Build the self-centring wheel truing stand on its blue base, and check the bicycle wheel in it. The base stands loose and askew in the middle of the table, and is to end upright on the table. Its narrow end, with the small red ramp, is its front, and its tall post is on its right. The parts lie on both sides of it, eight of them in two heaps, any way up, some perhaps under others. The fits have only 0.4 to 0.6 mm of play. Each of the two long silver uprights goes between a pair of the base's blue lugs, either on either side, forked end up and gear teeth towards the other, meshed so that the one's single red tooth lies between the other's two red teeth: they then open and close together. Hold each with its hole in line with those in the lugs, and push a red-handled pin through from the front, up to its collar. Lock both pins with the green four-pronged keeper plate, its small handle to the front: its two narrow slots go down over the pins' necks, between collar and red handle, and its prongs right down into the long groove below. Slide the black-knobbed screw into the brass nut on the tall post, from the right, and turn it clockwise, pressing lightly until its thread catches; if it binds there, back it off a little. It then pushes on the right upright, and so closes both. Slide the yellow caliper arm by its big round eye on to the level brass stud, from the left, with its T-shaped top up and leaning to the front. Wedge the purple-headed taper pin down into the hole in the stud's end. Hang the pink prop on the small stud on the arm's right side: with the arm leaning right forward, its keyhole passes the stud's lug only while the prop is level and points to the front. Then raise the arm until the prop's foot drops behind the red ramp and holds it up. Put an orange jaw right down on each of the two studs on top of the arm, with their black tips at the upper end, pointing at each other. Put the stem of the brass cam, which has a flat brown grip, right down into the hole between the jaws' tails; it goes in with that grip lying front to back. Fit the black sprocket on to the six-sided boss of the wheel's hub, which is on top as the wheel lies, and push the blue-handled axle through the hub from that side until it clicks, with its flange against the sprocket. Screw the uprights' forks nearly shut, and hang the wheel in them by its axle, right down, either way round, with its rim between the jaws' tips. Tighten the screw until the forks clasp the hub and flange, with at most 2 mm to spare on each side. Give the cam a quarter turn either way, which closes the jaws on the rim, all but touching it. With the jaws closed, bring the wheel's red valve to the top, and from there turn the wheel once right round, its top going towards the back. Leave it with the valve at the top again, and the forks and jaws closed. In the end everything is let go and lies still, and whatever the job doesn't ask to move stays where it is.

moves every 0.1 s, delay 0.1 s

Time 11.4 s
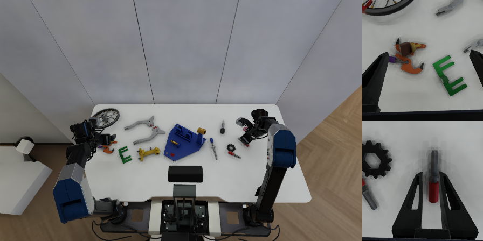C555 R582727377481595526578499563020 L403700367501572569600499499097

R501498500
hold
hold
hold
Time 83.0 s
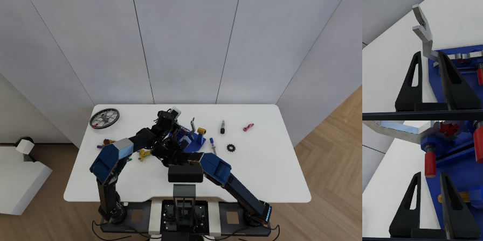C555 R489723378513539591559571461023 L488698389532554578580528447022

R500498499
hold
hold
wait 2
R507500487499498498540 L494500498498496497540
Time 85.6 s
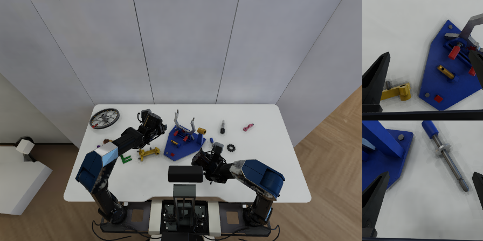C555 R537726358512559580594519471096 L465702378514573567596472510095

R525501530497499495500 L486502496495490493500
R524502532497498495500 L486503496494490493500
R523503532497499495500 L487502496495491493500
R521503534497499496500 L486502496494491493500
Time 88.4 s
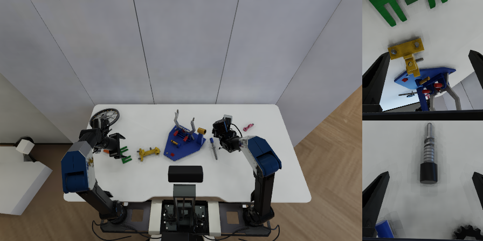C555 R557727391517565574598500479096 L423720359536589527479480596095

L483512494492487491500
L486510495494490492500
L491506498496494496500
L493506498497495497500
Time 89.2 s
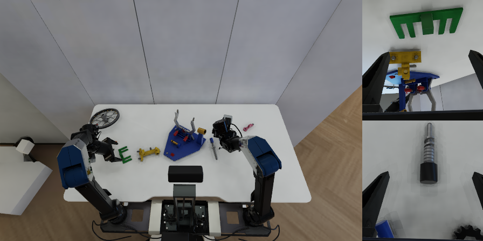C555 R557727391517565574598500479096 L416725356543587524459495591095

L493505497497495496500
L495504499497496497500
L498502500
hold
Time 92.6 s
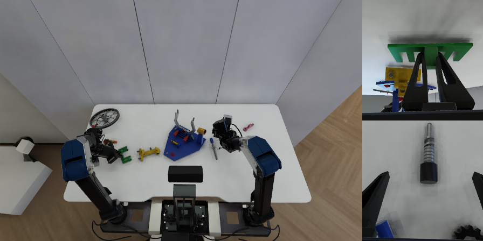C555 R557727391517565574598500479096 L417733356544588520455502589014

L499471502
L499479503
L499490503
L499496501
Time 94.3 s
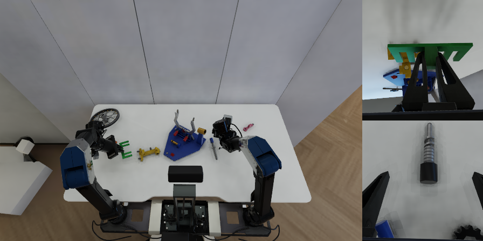C555 R557727391517565574598500479096 L423721359537589525471485594013

L523483507512514510490
L523484507512515510490
L523484507511515509490
L523485507511515509490
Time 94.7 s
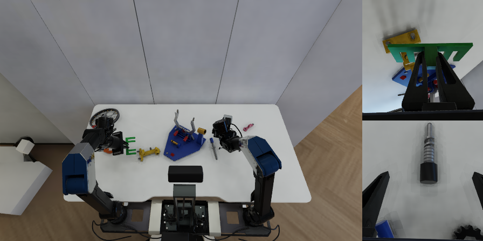C555 R557727391517565574598500479096 L429716361532590531489471595013

L523486507512515509490
L523487507512515509490
L523488506511514510490
L523489506511514510490
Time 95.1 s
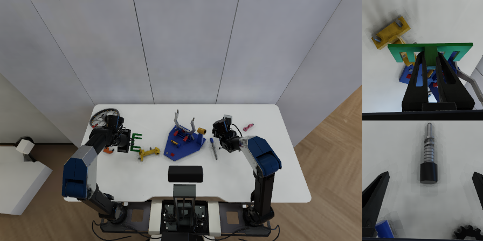C555 R557727391517565574598500479096 L438711364526588540515456588013

L524489506511515509490
L523491507511515509490
L523492507510514509490
L523493507510514509490
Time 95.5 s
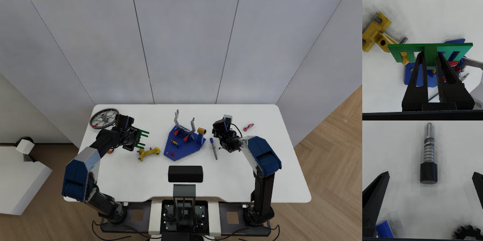C555 R557727391517565574598500479096 L446708367523585547537447576013

L523494507510514509490
L523495507510514509490
L523496506510514509490
L524497507510514509490
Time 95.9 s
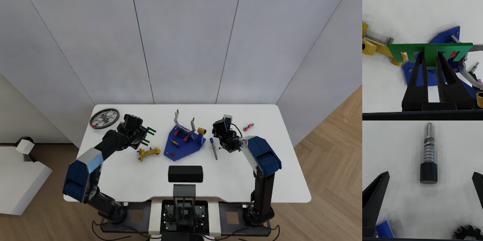C555 R557727391517565574598500479096 L454704369523580556558443558013

L523498506510514509490
L523500506510514509490
L523501505510514510490
L523502505510514510490
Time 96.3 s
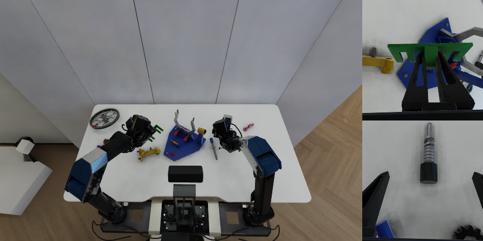C555 R557727391517565574598500479096 L462702372524574563574444537013

L523503505509514510490
L522504506509514509490
L522504506509513509490
L522505506509513510490
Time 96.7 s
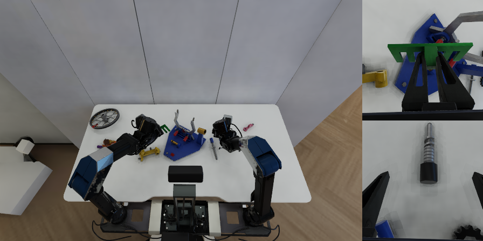C555 R557727391517565574598500479096 L470702375528568568586451514013

L523506505510514510490
L523507505510514510490
L522509505509513510490
L522509506509513509490
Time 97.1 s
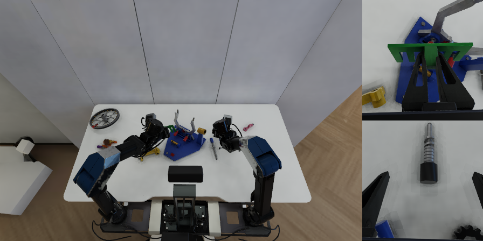C555 R557727391517565574598500479096 L477703377532562572592461493013

L522510506509513509490
L522511505509513510490
L523512505509514510490
L523512505509514509490
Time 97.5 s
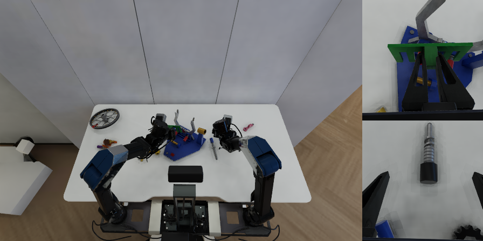C555 R557727391517565574598500479096 L486705380538555574592478468013

L522513505508513509490
L514511502505508506490
L512511501504507505490
L512510502504507505490
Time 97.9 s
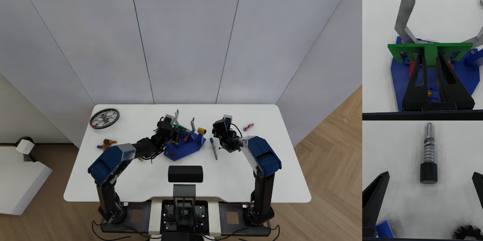C555 R557727391517565574598500479096 L492708381543552574589491455013

L512509502504507504490
L509507501503505503490
L506509500501503502490
L505510500501503502490
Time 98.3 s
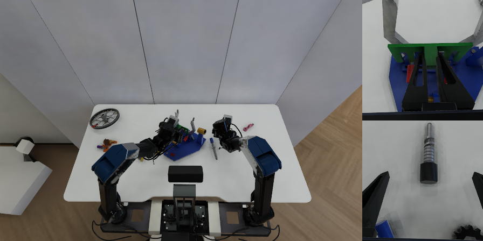C555 R557727391517565574598500479096 L495709382546550574586497449013

L505510500501503502490
L505511499501503502490
L505510499501502502490
L503507499
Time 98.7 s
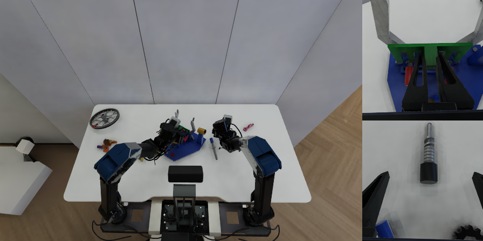C555 R557727391517565574598500479096 L497712382547549573584500446013

L502505499
L501502499
L501502499
L501502499
L501502499
hold
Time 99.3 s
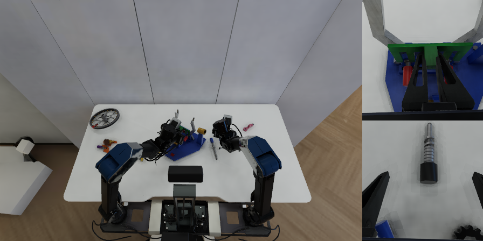C555 R557727391517565574598500479096 L497713382547550573584500446013

hold
hold
L499503500
L499505500
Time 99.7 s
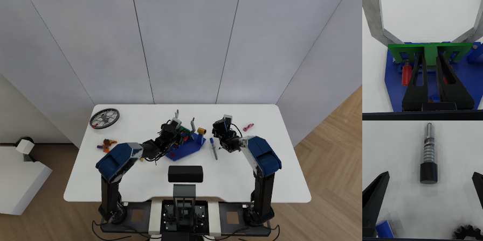C555 R557727391517565574598500479096 L497713382547550573584500446013

L499504500
L499502501
hold
hold
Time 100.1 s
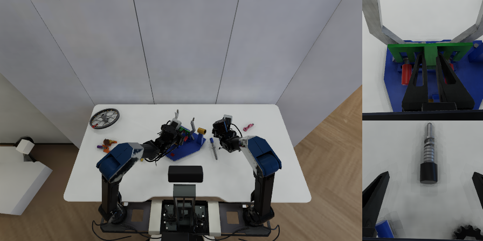C555 R557727391517565574598500479096 L497714382547550573584500445013

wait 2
L499501501
L499503500
L500504500
L500505500
L500506500
L499508500
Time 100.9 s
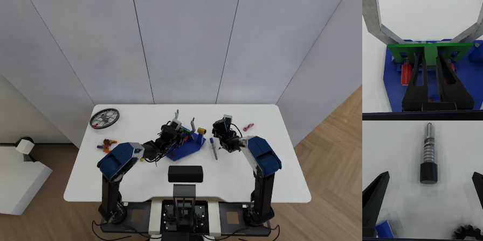C555 R557727391517565574598500479096 L497715382547549573584500445013

L499508500
L500508500
L500508500
L500507500
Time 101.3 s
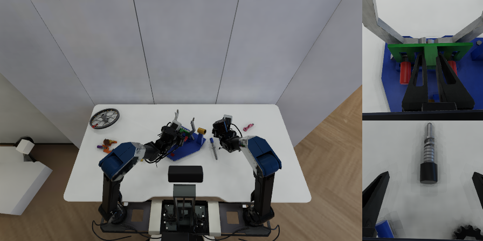C555 R557727391517565574598500479096 L497718382547549573584500446013

L499509500
L499508500
L500508500
L500508500
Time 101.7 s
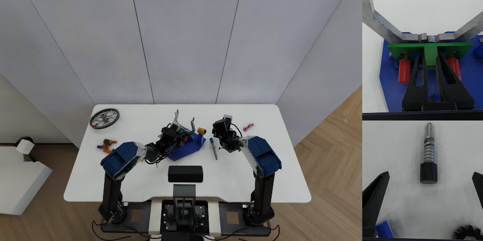C555 R557727391517565574598500479096 L497721382547550573584500446013

L500508500
L499508499
L499508499
L500508500
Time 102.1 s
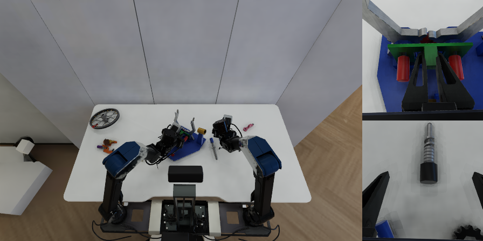C555 R557727391517565574598500479096 L497723382547549573584500446013

L500508500
L499506500
L500500500500500500490
hold
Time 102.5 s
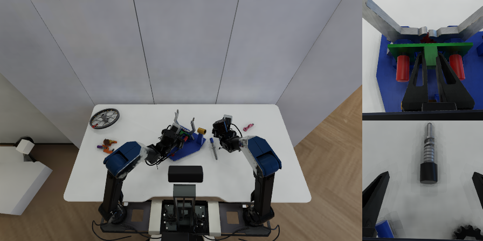C555 R557727391517565574598500479096 L497723382548549573584500446013

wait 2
L499499500
L498498501498500502490
L498501500
L499505500
L499508500
